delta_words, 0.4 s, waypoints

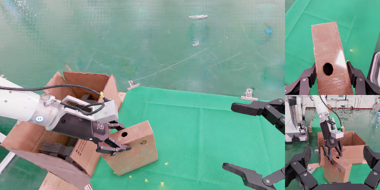R 96 260 128, -92 9 39, 39 -6 92, 96. L -119 521 253, 57 82 10, 16 1 -99, 59. Camera 739, -10 76 64, 99 13 0

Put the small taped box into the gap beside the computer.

L left 3 down 2 ccw 1 tipright 4 close 40
